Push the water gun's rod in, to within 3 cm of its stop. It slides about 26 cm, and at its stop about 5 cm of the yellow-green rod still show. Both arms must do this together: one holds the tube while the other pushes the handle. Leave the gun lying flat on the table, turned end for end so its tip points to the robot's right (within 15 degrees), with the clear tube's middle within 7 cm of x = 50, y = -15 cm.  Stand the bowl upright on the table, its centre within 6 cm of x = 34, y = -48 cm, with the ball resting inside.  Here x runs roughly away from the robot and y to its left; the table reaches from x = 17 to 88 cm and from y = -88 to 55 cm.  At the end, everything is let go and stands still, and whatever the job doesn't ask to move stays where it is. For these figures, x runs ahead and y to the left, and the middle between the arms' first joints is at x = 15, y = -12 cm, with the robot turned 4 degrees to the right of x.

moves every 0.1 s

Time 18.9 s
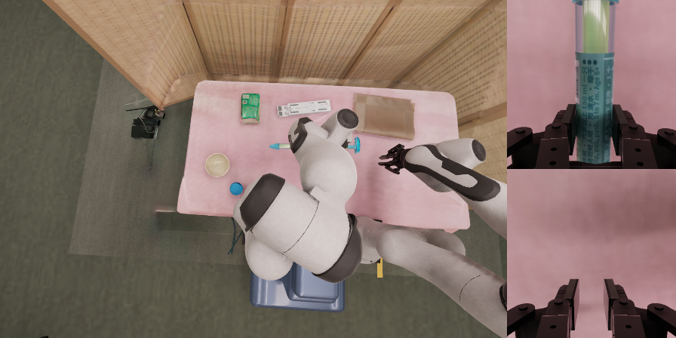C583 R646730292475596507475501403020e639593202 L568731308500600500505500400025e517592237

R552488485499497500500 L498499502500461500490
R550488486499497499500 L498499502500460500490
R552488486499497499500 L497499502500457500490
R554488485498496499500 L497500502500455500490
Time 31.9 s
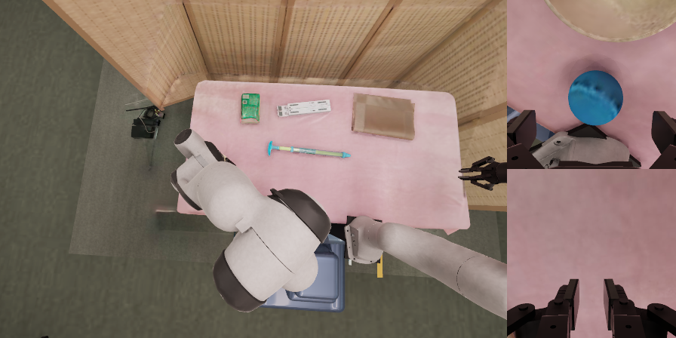C583 R716712275475597505478500402020e646593210 L467732267532588465571502571085e505591228

L503493498
L503493498
L503493498
L503493498
L503493498
L503493499
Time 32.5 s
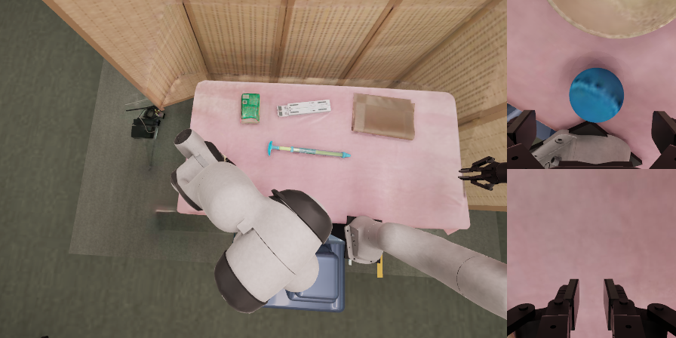C583 R716712275475597505478500402020e646593210 L467731267532588465571502570085e506591228

L503495500
L503497501
L503499501
L503500502
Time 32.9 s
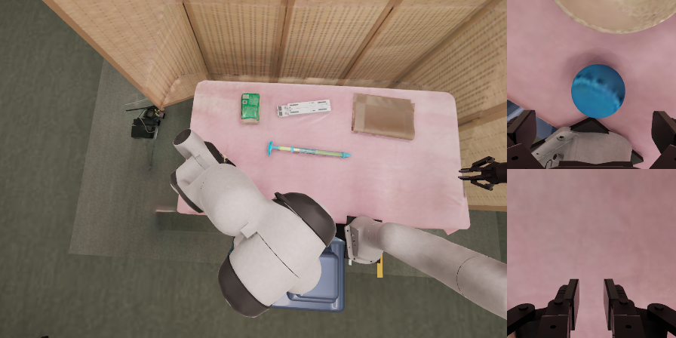C583 R716712275475597505478500402020e646593210 L467730266532588465571502570085e507591227

L503501502
L503501502
L503501502
L503501502
L503501502
L503501503
L503500503
L502500502
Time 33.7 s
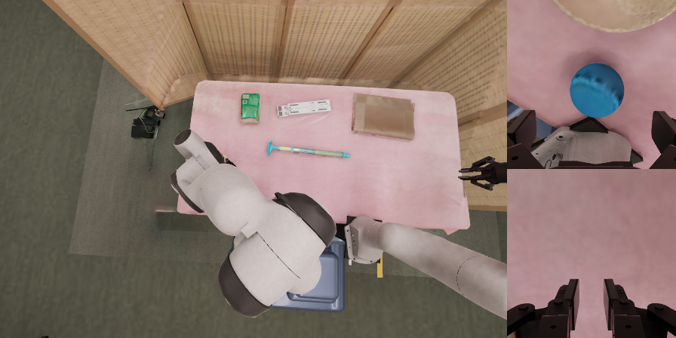C583 R716712275475597505478500402020e646593210 L468730266533588465571501570085e507591227

L502500502
L502500502
L507513496
L513526491
L512527491
L513533490
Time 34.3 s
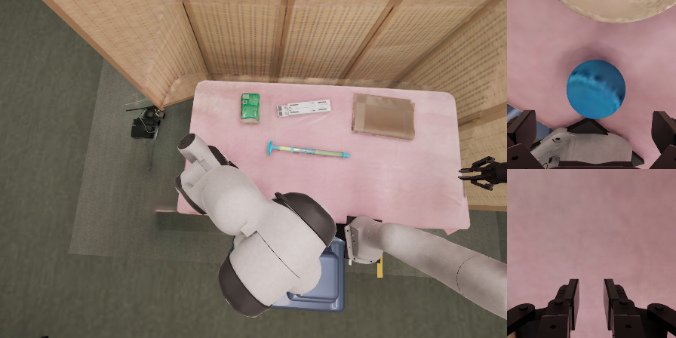C583 R716712275475597505478500402020e646593210 L471734263533588465571501570085e507591227

L512535491
L510536493
L507529496
L505526497
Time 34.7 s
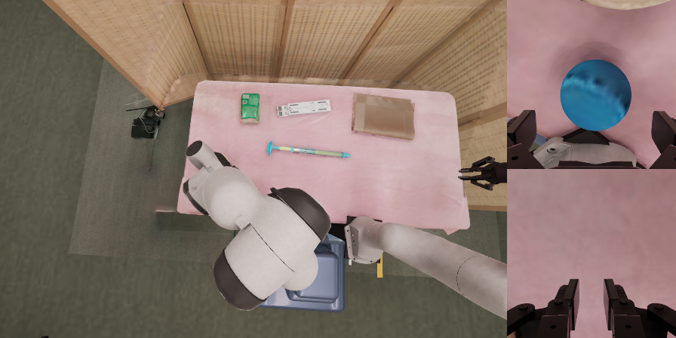C583 R716712275475597505478500402020e646593210 L474741260533588466571501570085e505591229

L503524499
L503523499
L503522499
L503521499
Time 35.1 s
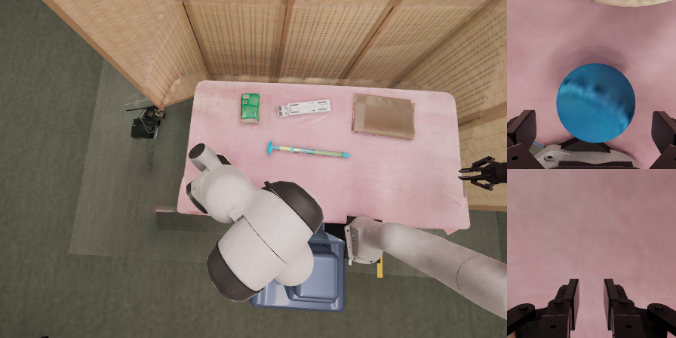C583 R716712275475597505478500402020e646593210 L476745259533588466571501570085e502591232

L502519500
L502519500
L502518500
L502517500
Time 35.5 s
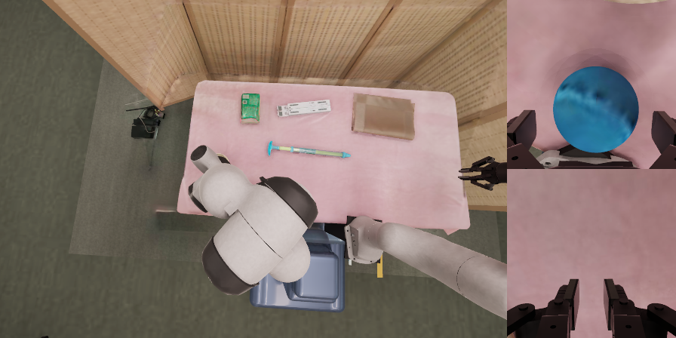C583 R716712275475597505478500402020e646593210 L477747258533588466571501570085e500591234

L501514501
L500512502
L499511503
L499510503
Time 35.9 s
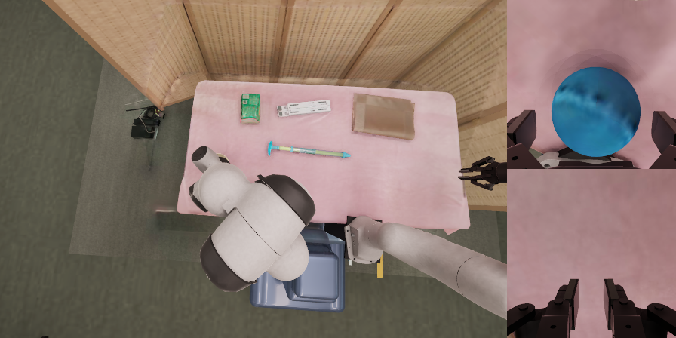C583 R716712275475597505478500402020e646593210 L477748257533588466571501570085e499592235

L499510503
L499510503
L499510503
L499510503
L500509502
L500507502
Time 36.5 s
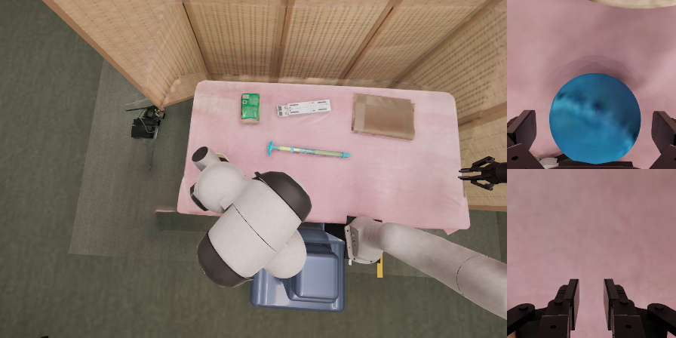C583 R716712275475597505478500402020e646593210 L477750258533588466571500570085e498592237

L499504502
L498501503
L497499504
L497499504
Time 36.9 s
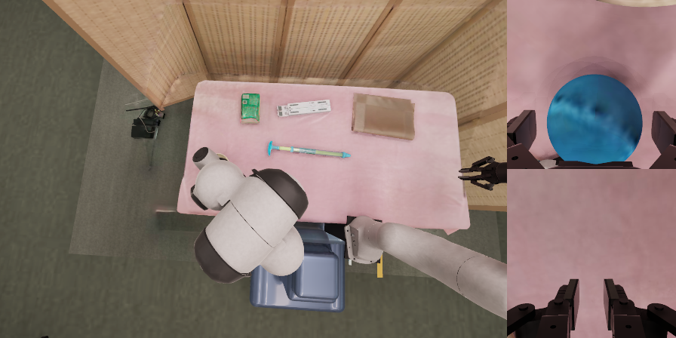C583 R716712275475597505478500402020e646593210 L478751257533588466571500570085e497592238

L497499504
L497499504
L497499504
L497499504
L497499503
L499499502
hold
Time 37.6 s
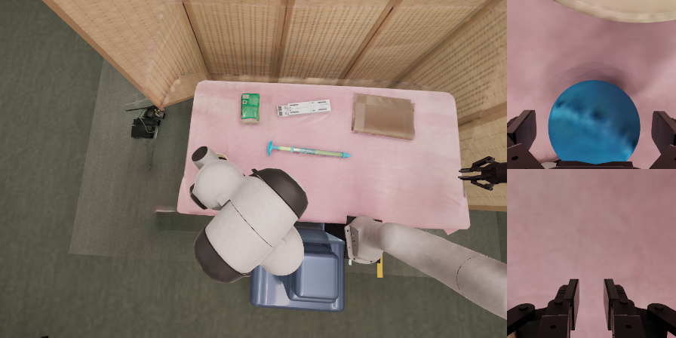C583 R716712275475597505478500402020e646593210 L477751258533588466571500571085e497592238

hold
hold
L501500499500501499460
L501500499500501499460
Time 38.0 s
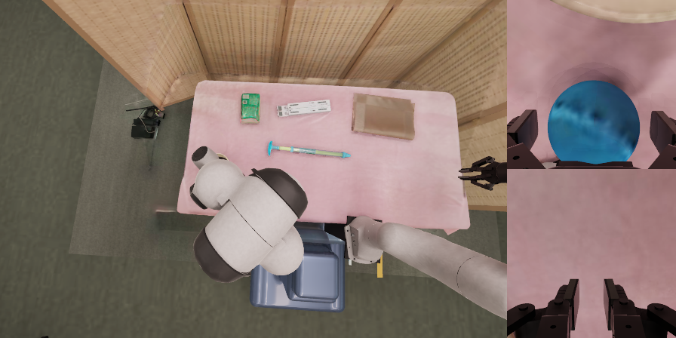C583 R716712275475597505478500402020e646593210 L477751258533588466571500570075e496593238

L501500499499500499460
L500499499499500499460
L500499499499500499460
L500499499499500499460
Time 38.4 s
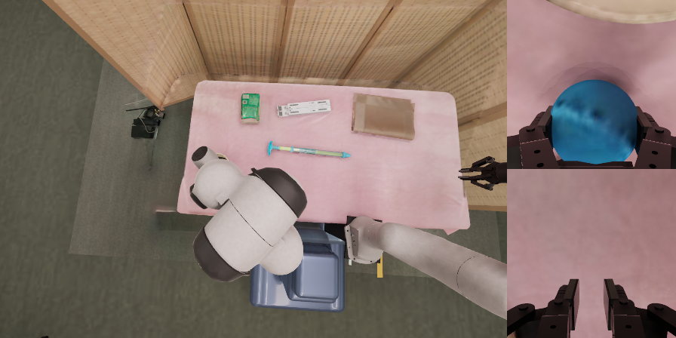C583 R716712275475597505478500402020e646593210 L477751258533588466571500570051e496593238

L500499499499500500460
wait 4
L493480506
L486462514
L477448524
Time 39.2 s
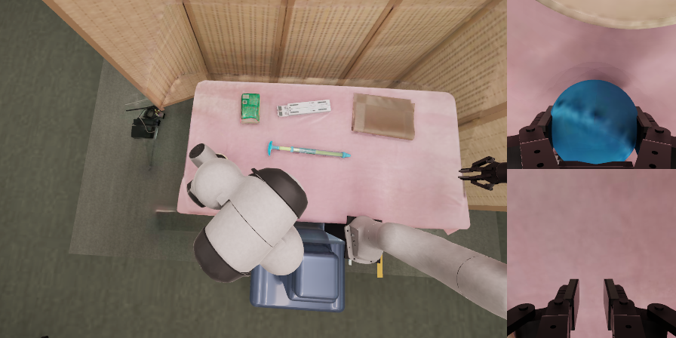C583 R716712275475597505478500402020e646593210 L475747260535586464571500570051e497592237

L471439531
L471447532508503507490
L474459530513505511490
L478473528517508514490
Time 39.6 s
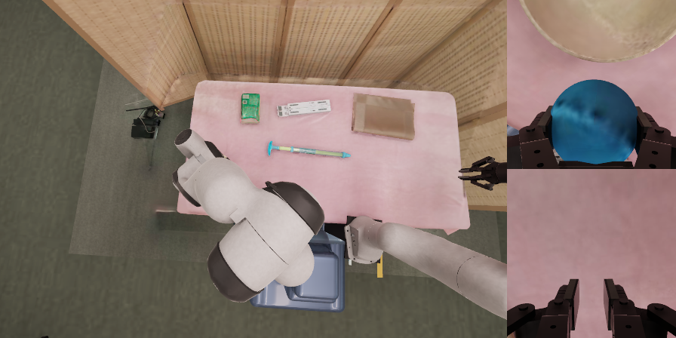C583 R716712275475597505478500402020e646593210 L465734271530590469573499568051e503591231

L480482526519510515490
L481488526520510516490
L485492522518510515490
L488493518515508513490
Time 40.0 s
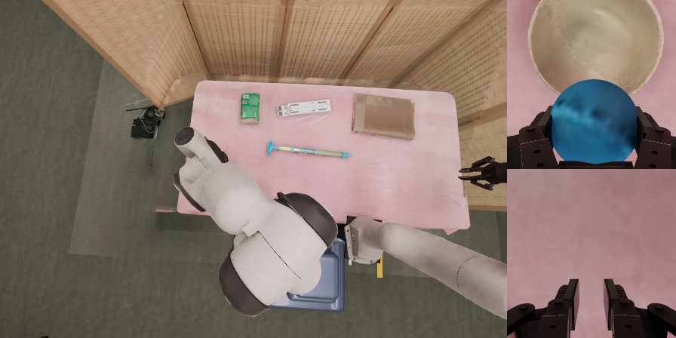C583 R716712275475597505478500402020e646593210 L457732280516597483579498562051e508591227

L494494510511506509490
L496494508509505508490
L496493507509505508490
L496493507509505508490
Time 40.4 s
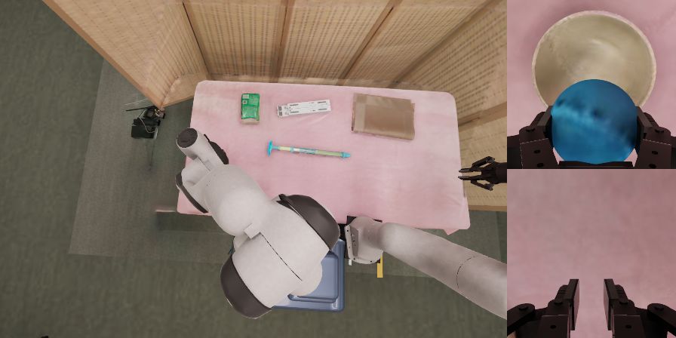C583 R716712275475597505478500402020e646593210 L454731284509599490581498558051e509591226

L497493505508504507490
L498493504507504506490
L499493504507504506490
L498492504507504506490
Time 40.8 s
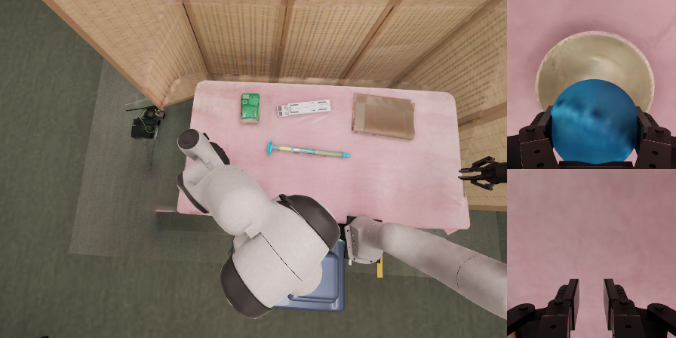C583 R716712275475597505478500402020e646593210 L452731287505600495583499556051e509591226

L499493503507503506490
L501493501506503505490
L503494498505502504490
L504494497504502503490
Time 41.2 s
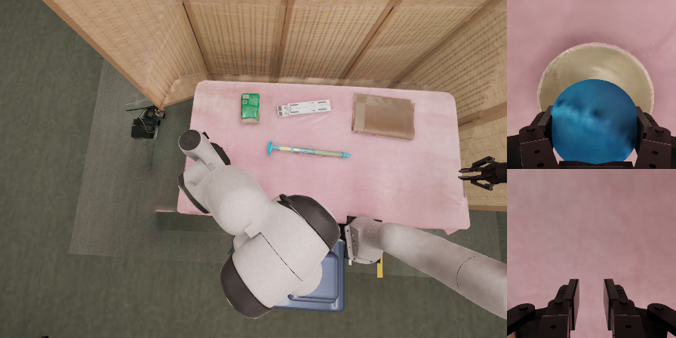C583 R716712275475597505478500402020e646593210 L451731288502600497584500554051e509591226

L504493496503501503490
L504493497503501503490
L504493497503501503490
L504493497503501503490
L504493497503501503490
L504493497503501503490
L504493496503501503490
L502494497503501502490
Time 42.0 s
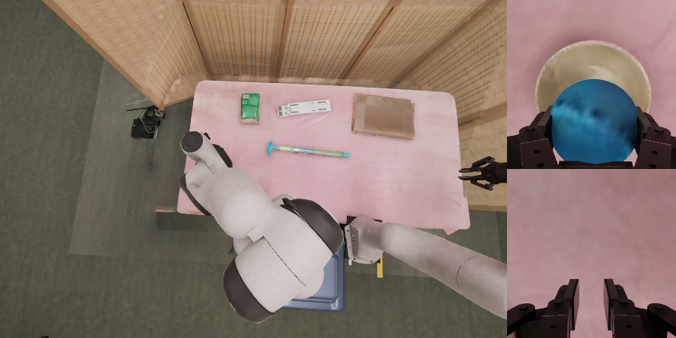C583 R716712275475597505478500402020e646593210 L452731288501600499584500554051e510591224

L500495497
L499496499
L498498500
L498499500
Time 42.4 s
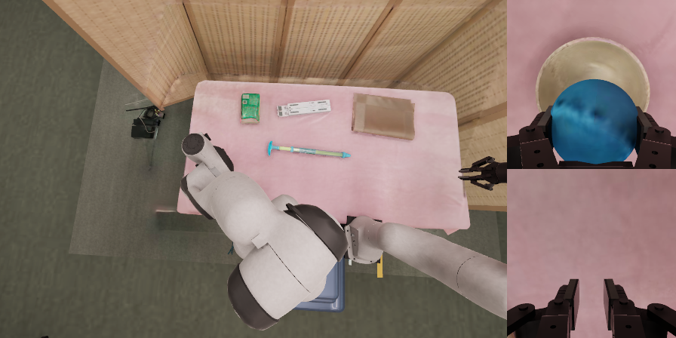C583 R716712275475597505478500402020e646593210 L453730287501600500584499554051e512591222

L498499500
L498499500
L498499501
L498499501
L498499501
L498499501
L498499500
L498499500
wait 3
L499510500
L500522500
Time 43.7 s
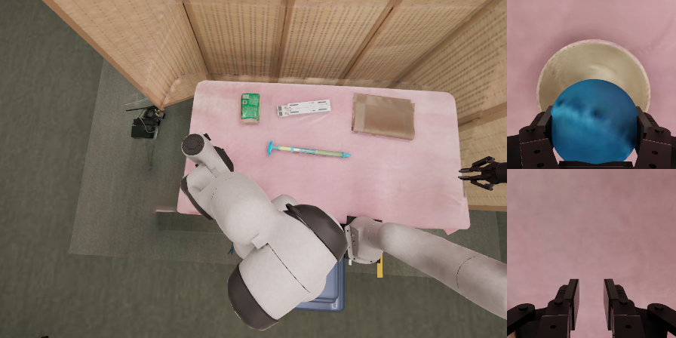C583 R716712275475597505478500402020e646593210 L452730288500600501585500553051e511591222

L500533499
L501542499
L500546499497500498490
L499547501497500498490
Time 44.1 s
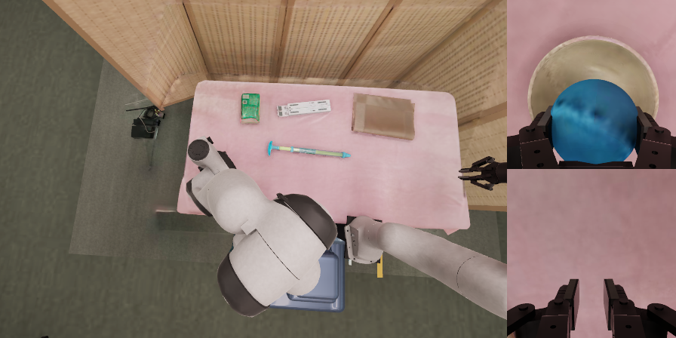C583 R716712275475597505478500402020e646593210 L453738287498600503585500553051e506591228

L498541502497500498490
L497535503497500498490
L497525503497500498519
L496517505498500498519
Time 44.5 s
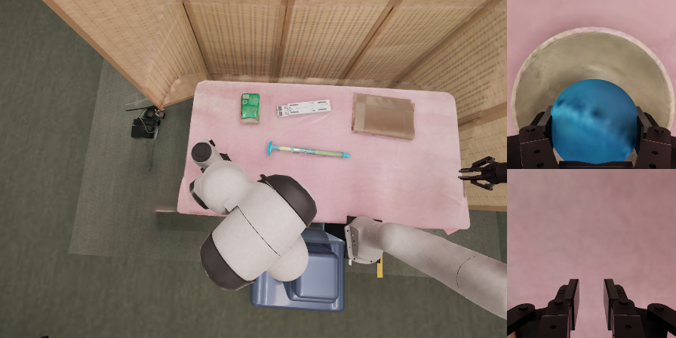C583 R716712275475597505478500402020e646593210 L454745286499600501585500553055e500592235

L495511506498500499519
L495509506499500499512
L495509505
L496509505
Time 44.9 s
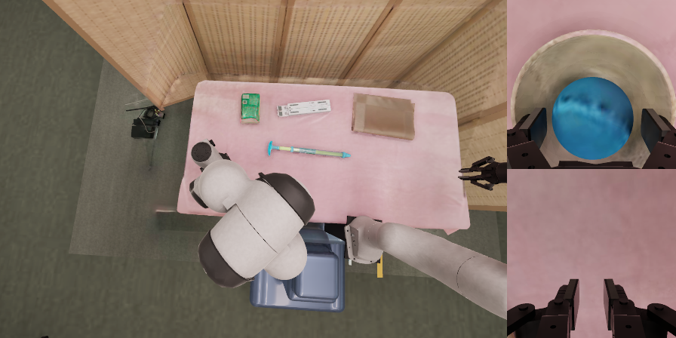C583 R716712275475597505478500402020e646593210 L453745286499600502585500553070e499592236

L496509504
L496509504
L496509504
L496509504
L496509504
L497494504
L498477503
L495464498500500497500
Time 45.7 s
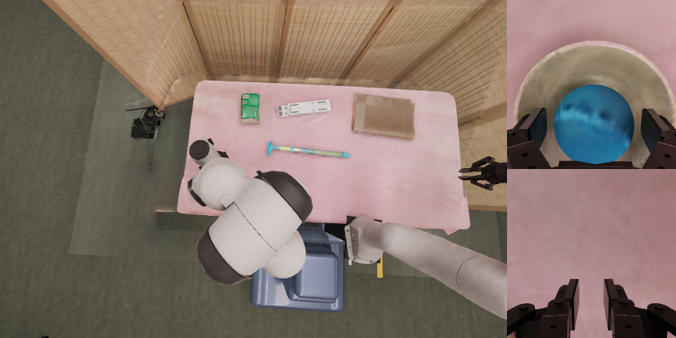C583 R716712275475597505478500402020e646593210 L452745288500600501585500553070e499592236

L492452494501500495500
L485458486505499492491
L483468483508499489491
L484481482508499489492
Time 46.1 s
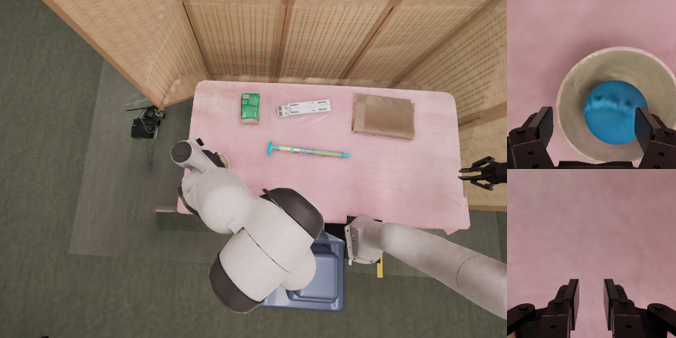C583 R716712275475597505478500402020e646593210 L445735284506600504585492553061e503591228

L493491487506499491500
L497496492504499492471
L499498497504499492471
L498499498504500492473
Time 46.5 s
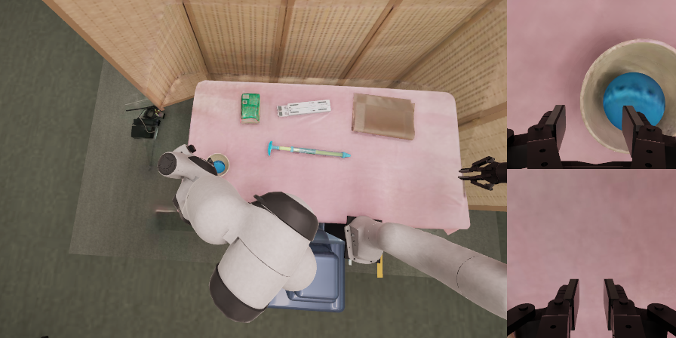C583 R716712275475597505478500402020e646593210 L441734280512599509584485552037e502591226

L497500498503500492489
L496501498502500493500
L497502499502500493500
L497502499502499493500
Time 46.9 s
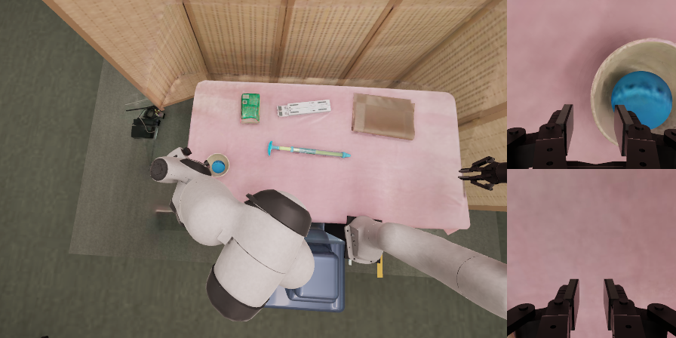C583 R716712275475597505478500402020e646593210 L439734279516598512583480552032e500591227

L498502499503499493500
L500501500502499494500
L502501501501500495500
L504500503501500496500
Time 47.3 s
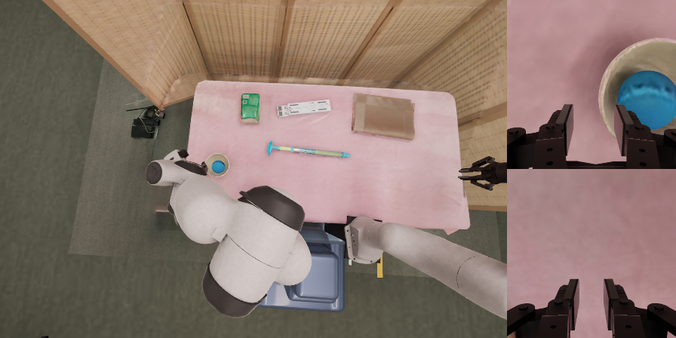C583 R716712275475597505478500402020e646593210 L437735277519597513583477552032e498591228

L505499504501500496500
L506499504501499496500
L506499504501499496500
L506499504501499497500
L506499504501499497500
L506499504501500497500
L506499504501500497500
L506499504501499497500
L506499504501499497500
L506499504501499497500
L506499504501499497500
L509511505501499497500
L511524507501499497500
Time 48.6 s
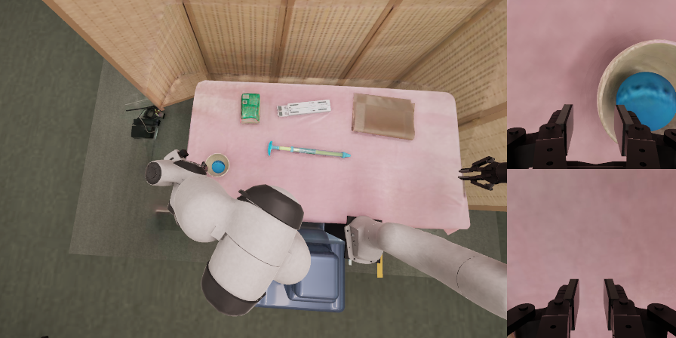C583 R716712275475597505478500402020e646593210 L438736278520597514582475552032e497592229

L512531507
L510536505
L509532504
L507525504
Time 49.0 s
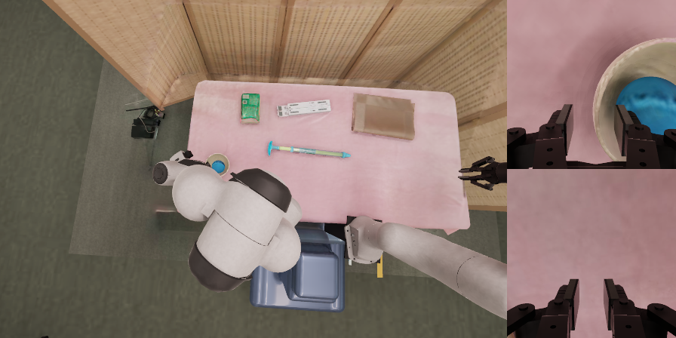C583 R716712275475597505478500402020e646593210 L440745279522597514582474552032e492593237

L504515504499500500468
L502506505500500500468
L501501505501500500470
L501499505502500500486
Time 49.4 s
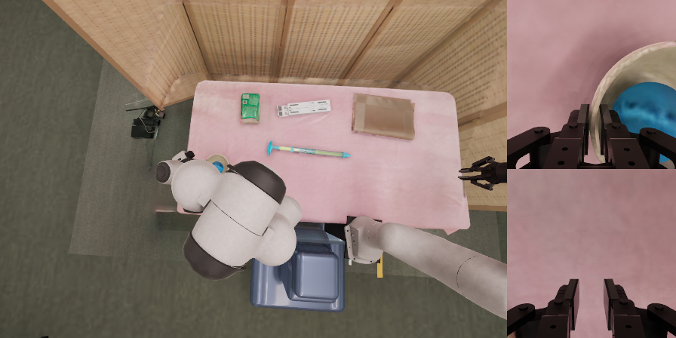C583 R716712275475597505478500402020e646593210 L441747279522597513582475552008e490594240

L502500504501500500493
L502500504501500500493
L502500503501500500493
L502500503
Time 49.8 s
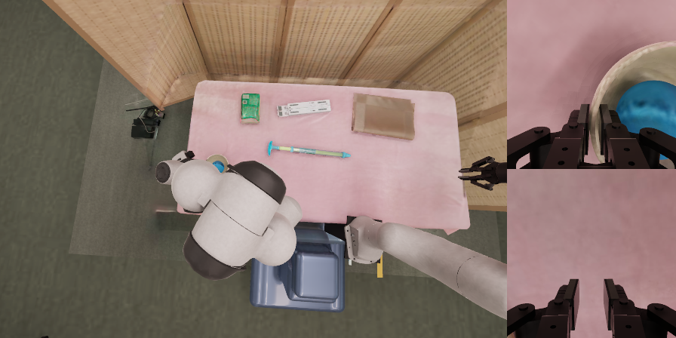C583 R716712275475597505478500402020e646593210 L441747279522597513582475551008e490594240

L502500503
L502500503
L502500503
L502492503
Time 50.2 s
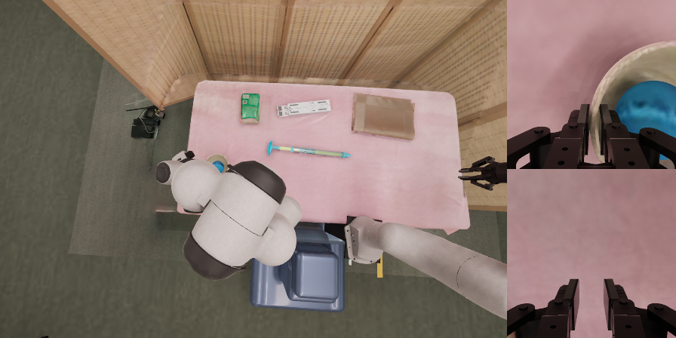C583 R716712275475597505478500402020e646593210 L441747279522597513582474551008e490594240

L502484503
L502463503
L503443501
L503424500
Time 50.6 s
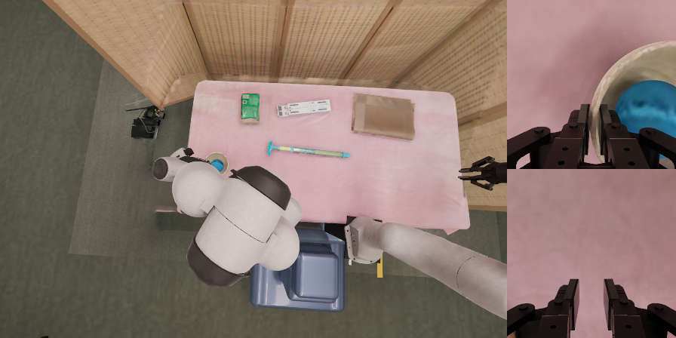C583 R716712275475597505478500402020e646593210 L440741281522597512583475550007e493593236

L503414497
L504432493502497501493
L505456490
L507479488
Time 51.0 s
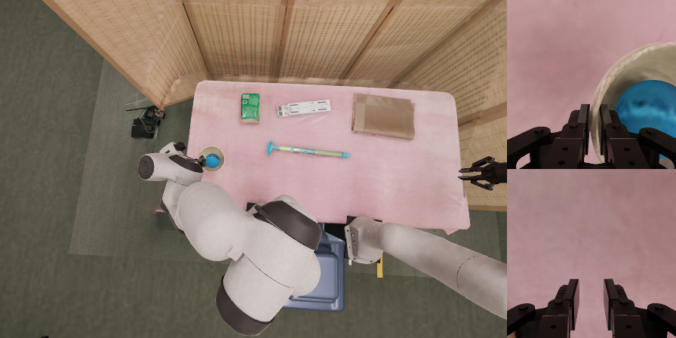C583 R716712275475597505478500402020e646593210 L439723283522596517582472550007e504591222

L508494487496499500493
L508500487495500500493
L507499488495499500493
L505498488496499500493
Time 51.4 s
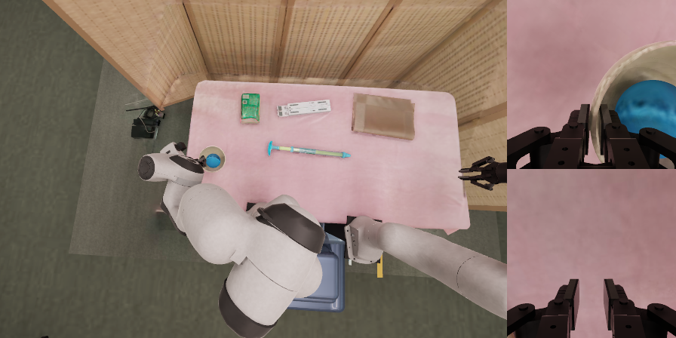C583 R716712275475597505478500402020e646593210 L440723283522596517582472550007e505591220

L505498488496499500493
L505498488496499500493
L505498488496499500493
L504498488496499500493
L504498488496499500493
L504498488496499500493
L504498488496499500493
L504498488496499500493
L504497489497499501493
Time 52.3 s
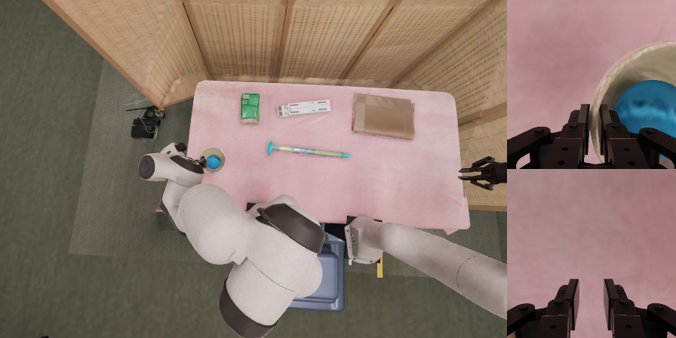C583 R716712275475597505478500402020e646593210 L440723282523596515582473551007e505591220

L503497492
L504496496
L504495498
L503495499
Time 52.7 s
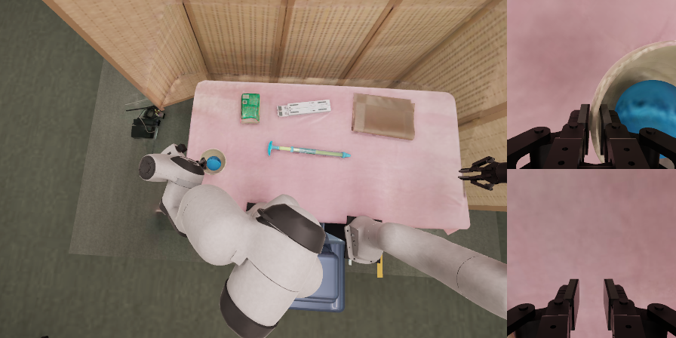C583 R716712275475597505478500402020e646593210 L440723280522597513581474552007e506591220

L503495499
L502495499
L502495499
L502495499
L502495499
L502495499
L502495499
L502496499
L502498499
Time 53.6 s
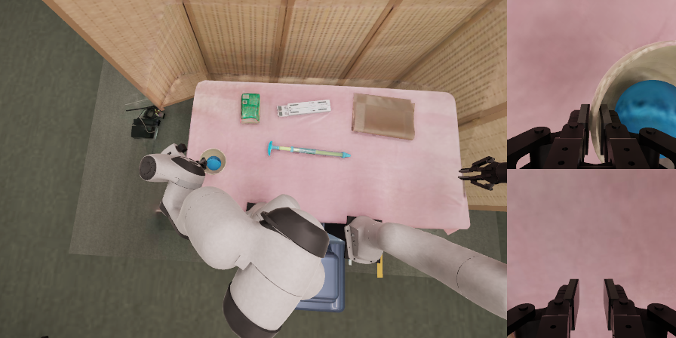C583 R716712275475597505478500402020e646593210 L441722280521597514582474552007e507591219

hold
hold
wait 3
L501500503500501499493e498500502
L503500510499503500493e496500505
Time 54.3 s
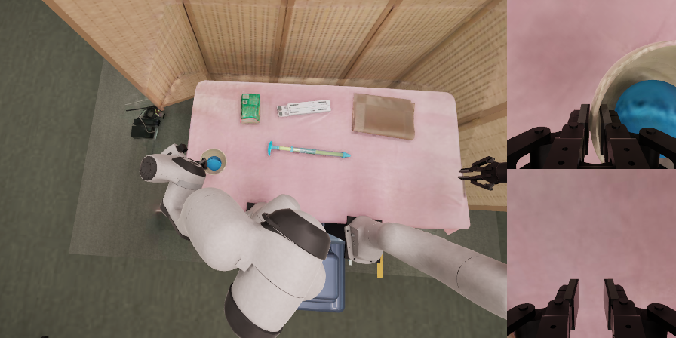C583 R716712275475597505478500402020e646593210 L441722280521597514582474552007e507591218

L508499523499506500493e493500509
L514499540498509501493e490499514
L522498558498512502493e486499521
L531499574497515503493e483500529
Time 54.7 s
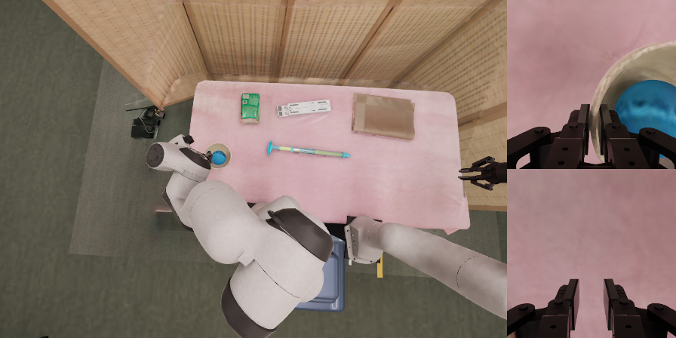C583 R716712275475597505478500402020e646593210 L447720290521597511586476544007e507591220

L543501586497518503493e481500539
L557506594497521503493e481501549
L573510599497523503493e484502558
L592514601498525503493e490504565
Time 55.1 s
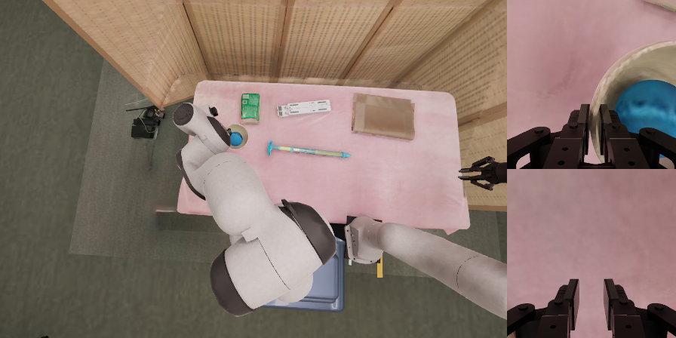C583 R716712275475597505478500402020e646593210 L467718314519598505595481525007e505591226

L568515575498518502493e492505556
L585516572499518501493e499507557
L606517568500520500493e507509557
L584515553501516500493e507508547
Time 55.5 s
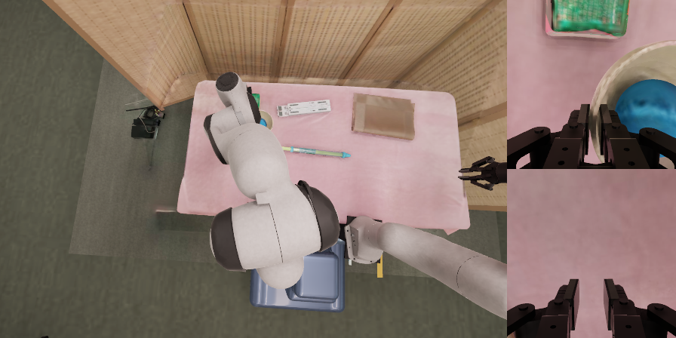C583 R716712275475597505478500402020e646593210 L494719333515599500599485504007e507591237

L615515551501518499493e514510549
L641517541501521497493e522512549
L612516532501516497493e518511542
L639518520500519496493e529514543
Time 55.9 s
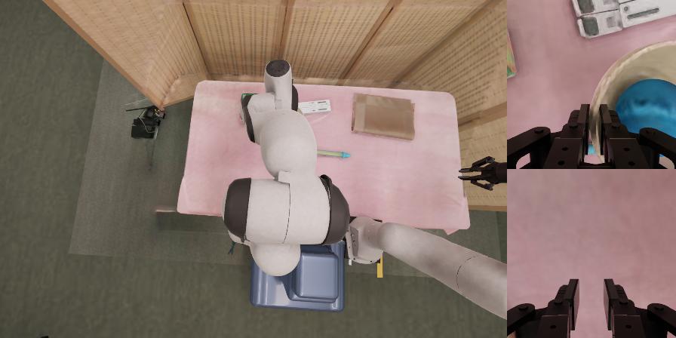C583 R716712275475597505478500402020e646593210 L530720341514599498598486484007e512593244

L660521503500522496493e540516542
L623519502500516496493e534515536
L640521485499518496493e543517533
L648523466498519495493e549519528
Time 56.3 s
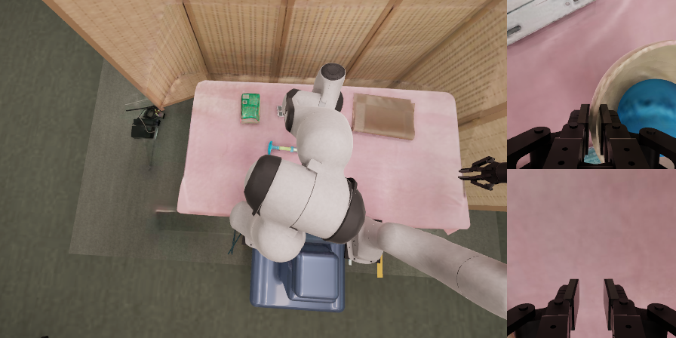C583 R716712275475597505478500402020e646593210 L571722336514599495592485463007e521595249

L613520473498514495493e540517524
L627522453498515495493e546519519
L631523435497517495493e551520513
L600520450497512495493e541518512
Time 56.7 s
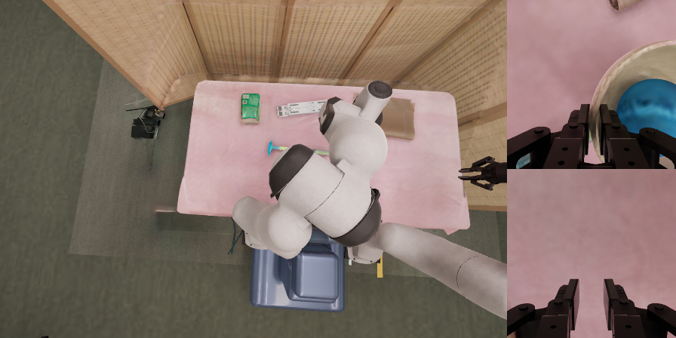C583 R716712275475597505478500402020e646593210 L607724319515599492583483446007e531598251

L606521433496513495493e545519507
L602522423496514495493e547521503
L602522410495514495493e548522499
L577520432496510496493e539519501
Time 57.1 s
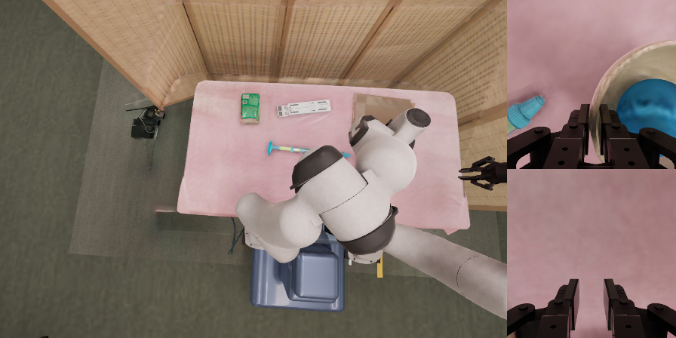C583 R716712275475597505478500402020e646593210 L634726294515598487573480434007e540601249

L568520433495508496493e537519499
L556519442495507496493e534518499
L549518448495506496493e531517498
L540517459496504497493e527516500
